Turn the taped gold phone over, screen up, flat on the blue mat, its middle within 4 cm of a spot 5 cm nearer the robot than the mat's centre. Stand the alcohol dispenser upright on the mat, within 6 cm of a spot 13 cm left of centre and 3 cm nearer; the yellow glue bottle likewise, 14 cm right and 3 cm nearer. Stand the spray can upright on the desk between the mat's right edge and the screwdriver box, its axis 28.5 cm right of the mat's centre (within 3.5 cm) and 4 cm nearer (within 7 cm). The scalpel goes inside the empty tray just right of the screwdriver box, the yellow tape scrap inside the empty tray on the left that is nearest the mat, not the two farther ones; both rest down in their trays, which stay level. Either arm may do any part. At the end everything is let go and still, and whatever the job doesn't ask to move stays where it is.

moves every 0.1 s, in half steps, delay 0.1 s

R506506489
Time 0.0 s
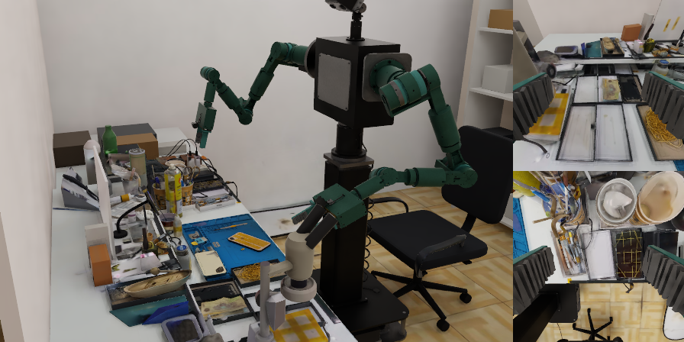C520 R441665794478597490467503594080e490643833 L536661582414537466464501593080e667641633

R511514481 L503504499
R524526458501498498500 L503504499
R536538439501496496500
R547548421501496496500
R553554411501496496500 L501504498
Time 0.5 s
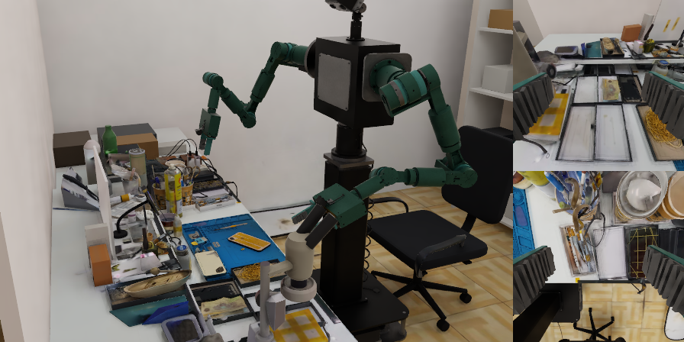C520 R447672782479597490465502594080e494646827 L536661582414537466463501593080e667641633

R557554406502494494487e535514451
R557554406504494495487e533510451
R554556407503494497489
R554556407501494496493
R554556407501496496493
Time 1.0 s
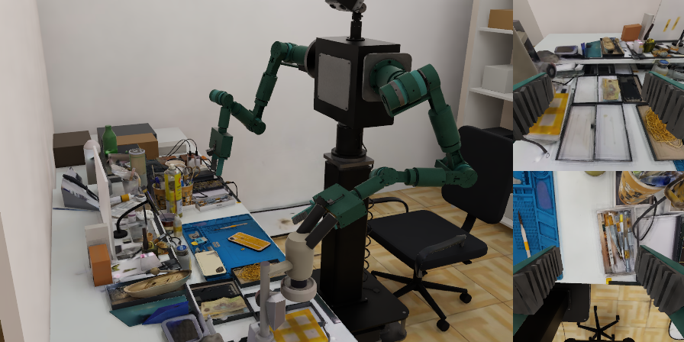C520 R462686757483598492461501592064e505649813 L536661583414537466464501593080e667641633

R554556407501496496495
R548560407501496496495
R543566407503496497500
R536570411503496497500
R530572413501496496500
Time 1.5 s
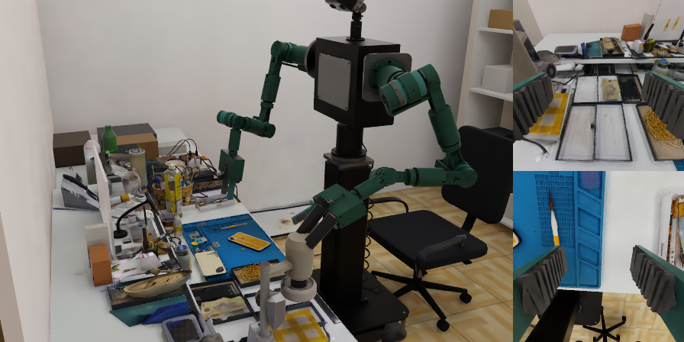C520 R474703732485599493458500591057e514649796 L536661583414537466464501593080e667641633

R525562426
R521552439
R515536461501498498500
R511522476e485486484
R504512489e482492496
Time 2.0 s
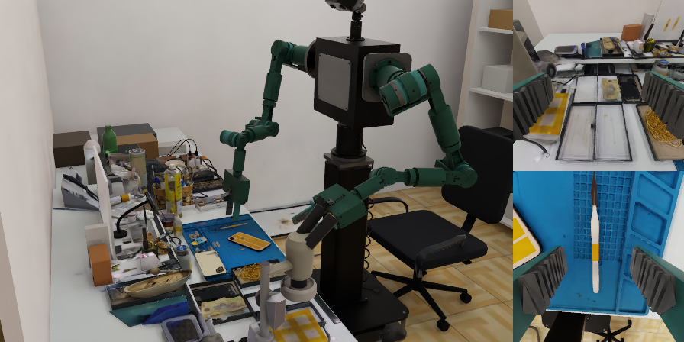C520 R479716715487599493456500590057e517644784 L536661583414537466464501593080e667641633

R500504500
R501502503
R503504503
R503504503
R503504503
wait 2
R501506503501500498489
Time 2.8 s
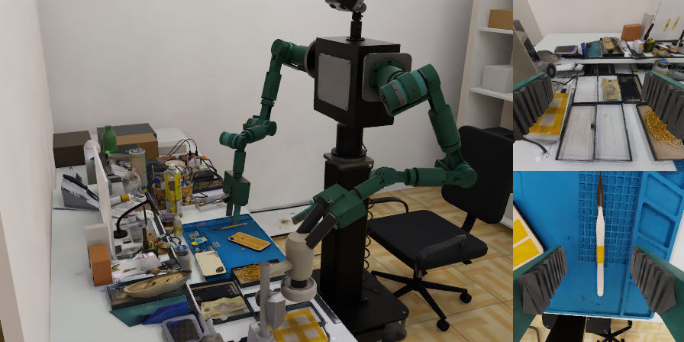C520 R479717714487599493456501590057e515643784 L536661583414537466464501593080e667641633

R503512503501500498489
R504516506500500500483
R504520506500500500487
R502522505500500500487e490502509
R501522503500500500491e486500508
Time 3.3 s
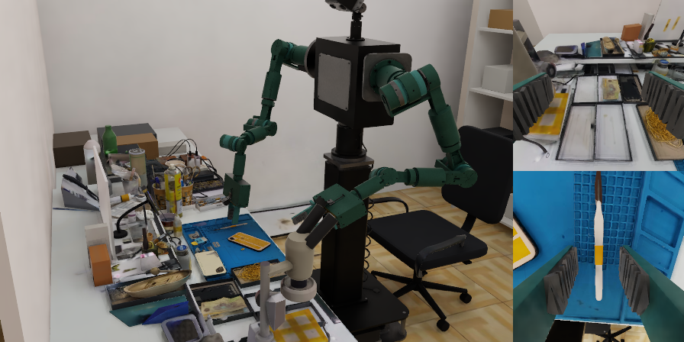C520 R480720715487599493456501590034e516644785 L536661583414537466464501593080e667641633

R501518503500500500493
R500516500500500500495
R500510500
hold
hold
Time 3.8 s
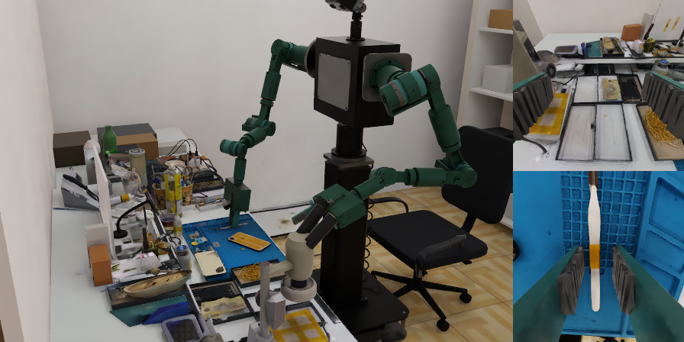C520 R480725716488599494456500590025e514644786 L536661583414537466464501593080e667641633

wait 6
R500502500
hold
hold
hold
R501500498500500500475
R501500498500500500475
R500500500500500500485
R500500500500500500492
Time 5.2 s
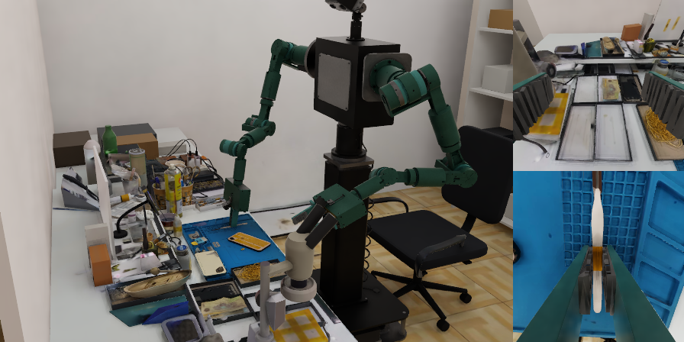C520 R480725716487599494456500590009e514644785 L536661583414537466464501593080e667641633

R500500500500500500492
R500498500500500500492
R500502500
R500506500
hold
R498498499
hold
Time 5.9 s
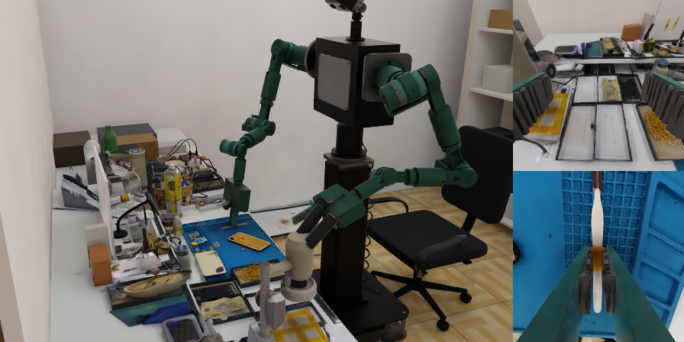C520 R480725716487599494456500590009e514643785 L536661583414537466464501593080e667641633

hold
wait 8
R500480500
R500460500
R490456537500508500492
R480456571500516500492
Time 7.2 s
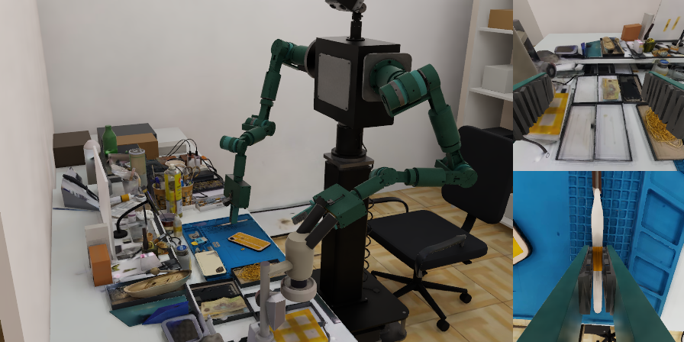C520 R480719716487599493457501590009e514644788 L536661583414537466464501593080e667641633

R473466601502522501492
R471472613502526501492
R467478618500524500492
R467480616500522500492
R462484618502518501492
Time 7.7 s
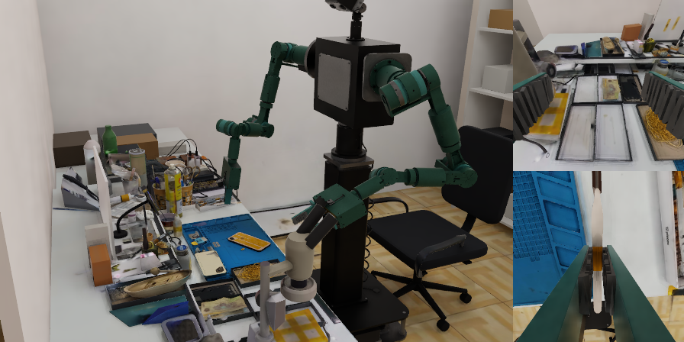C520 R472711744486599496477501597009e513651807 L536661583414537466464501593080e667641633

R461488616502512501492
R459496615500508500492
R457500616
R456502618
R455504615
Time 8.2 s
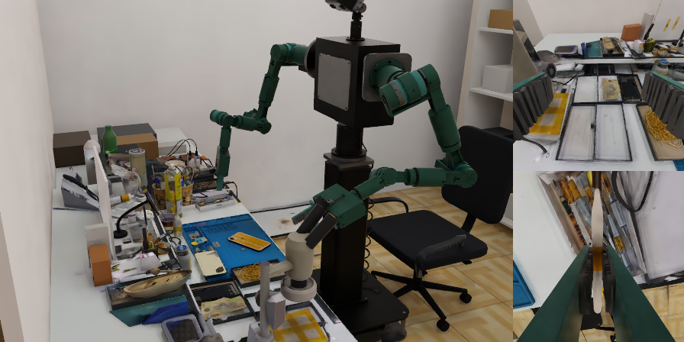C520 R461709775486599497485501599009e510652831 L536661583414537466464501593080e667641633

R460510600
R464516589
R480538554
R495558519
R501552503
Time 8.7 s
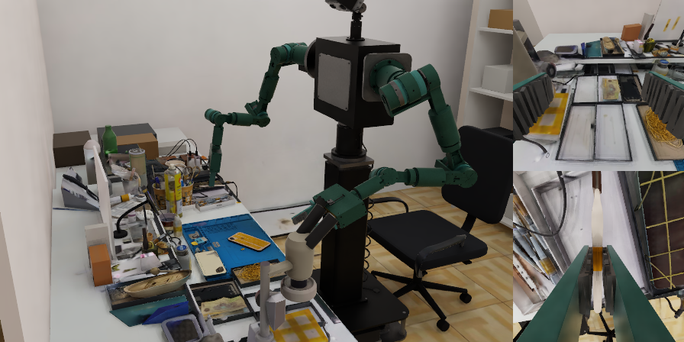C520 R452715796485599497486501599009e509650848 L536661583414537466464501593080e667641633

R502540501
R502526501
R500518500
R500510500
hold
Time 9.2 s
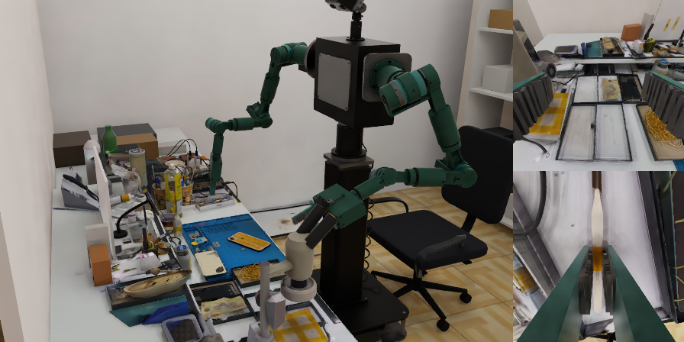C520 R452724796486599497486501599009e512651847 L536661583414537466464501593080e667641633

hold
hold
R500498500502500501514
R500498500502500501512
R501500498500500500506
hold
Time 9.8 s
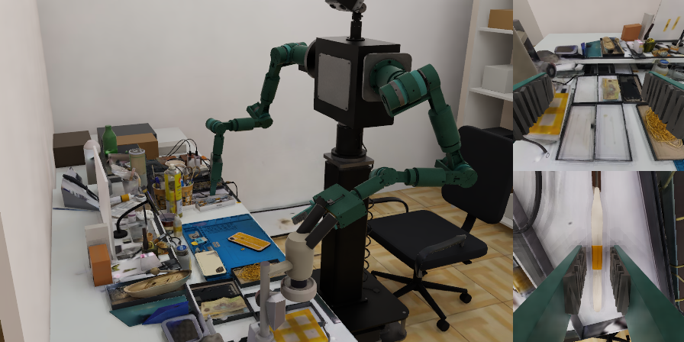C520 R452724796486599498486500599021e512651847 L536661583414537466464501593080e667641633

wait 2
R500484500
R500468500
R500442500
R500418500
R497434501
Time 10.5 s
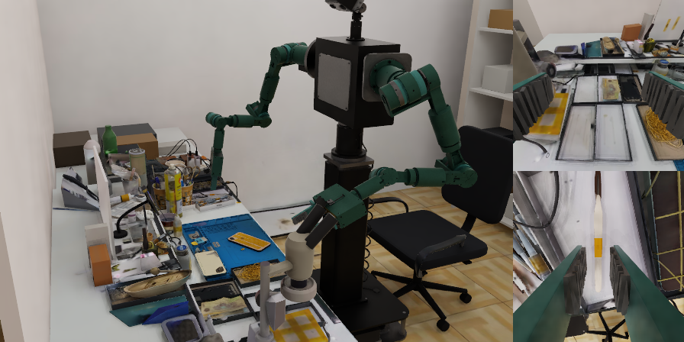C520 R453715796486599498486500599021e510650848 L536661583414537466464501593080e667641633

R497458501
R500482500
hold
hold
hold
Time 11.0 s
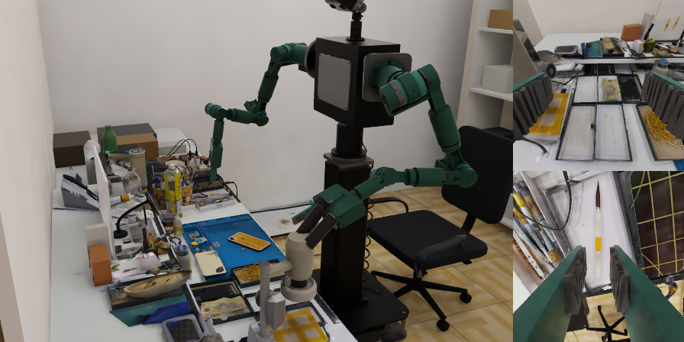C520 R453707796486599498485500599021e507649849 L536661583414537466464501593080e666641633

L495504509501500496500
L490510520502500494500
L478524543505500487500
L466534562510500480500e447534499
L455540579512500474500e423542499
L450548588511500470500
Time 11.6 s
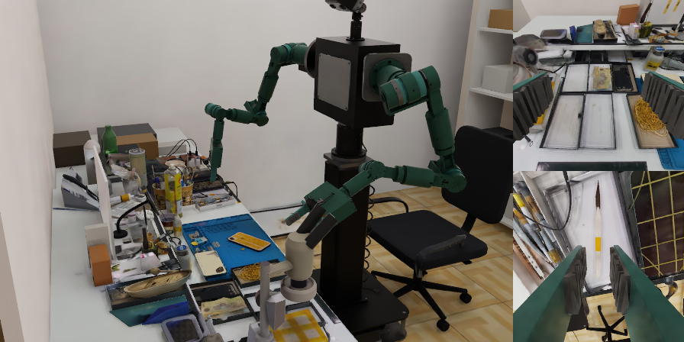C520 R453707796486599498486500599021e507649849 L530668593420550468463500593080e657646635

L446548593513498471487
L446546593512498473487e383534516
L448546594513500471490e382526503
L447546589511500470494
L446546593511500470493
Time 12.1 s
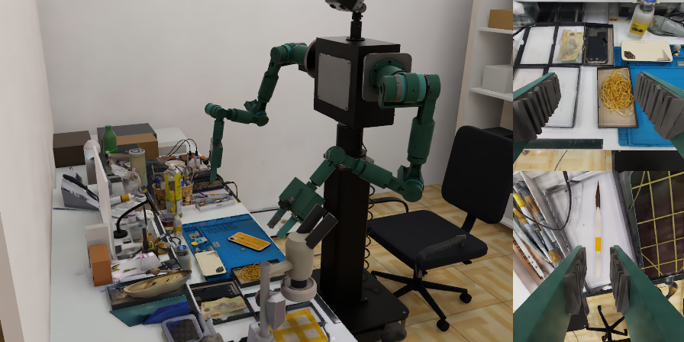C520 R453707796486599498486500599021e507649849 L517682618439575475463500593065e627655640

L446546597513500471495e381498515
L446548593512500473495e389492501
L449550585510500474500
L449554590511500476500
L450560588510500478500e408474506
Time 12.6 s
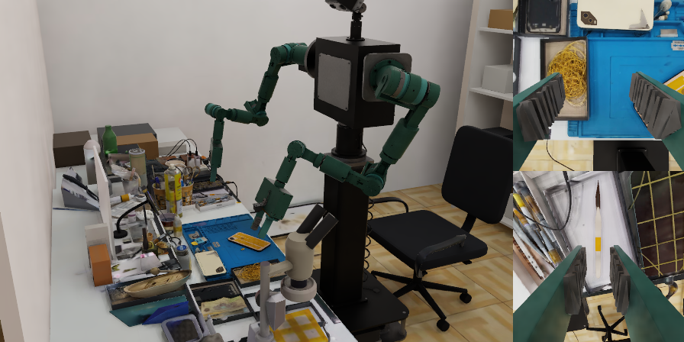C520 R453707796486599498486500599021e507649849 L504697644462591485463500593058e597653647

L452562582509500482500e412472495
L455562575506500483500
L464552563506500485500
L468538552505502491500
L479524533502500494500e454478487
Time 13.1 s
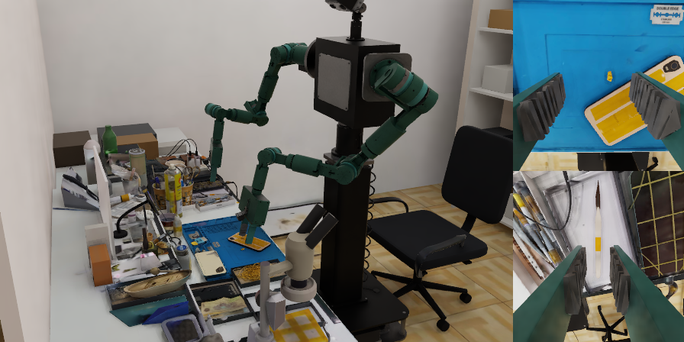C520 R453707796486599498486500599021e507649849 L493714665478597491463500593058e577645651

L489514519501500496500e463484480
L492506505
hold
hold
hold
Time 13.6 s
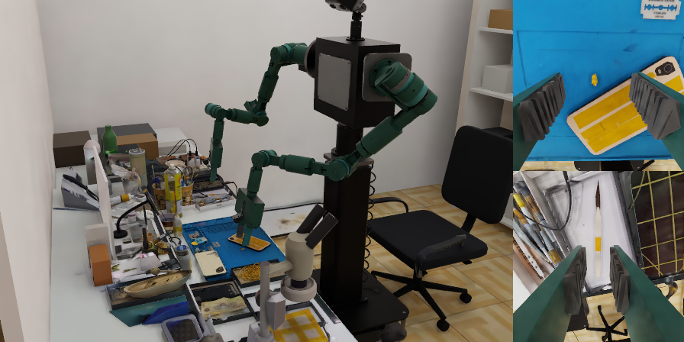C520 R453707796486599498486500599021e507649849 L491717668480598493463499593058e571642649

hold
L499506497500500500488
L497512497500500500488
L496514494500500500482
L496516494500500500486e485496477
L496518494500500500485e484496475
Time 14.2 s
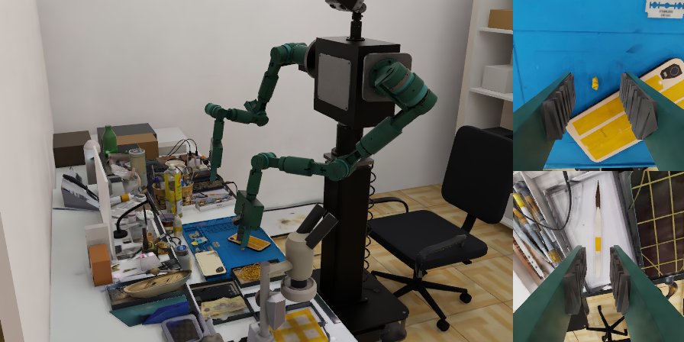C520 R453707796486599498486500599021e507649849 L490719668480598493463499593037e570642648

L496520492500500500489
L499518497500500500491
L500514500500500500495
L500508500e491496490
Le491496490
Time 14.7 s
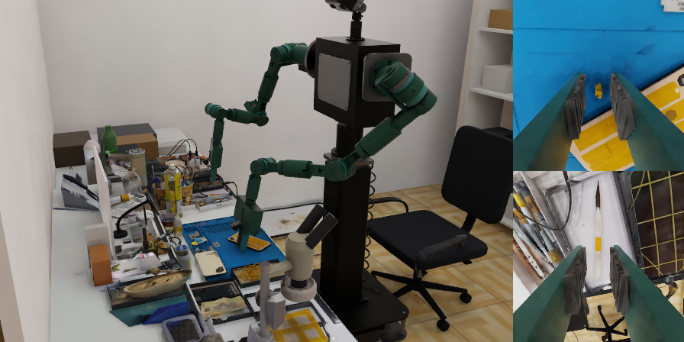C520 R453707796486599498486500599021e507649849 L490723667480598493463499593022e568641645

hold
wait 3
L500502500
L500504500
L500500500
L500500500
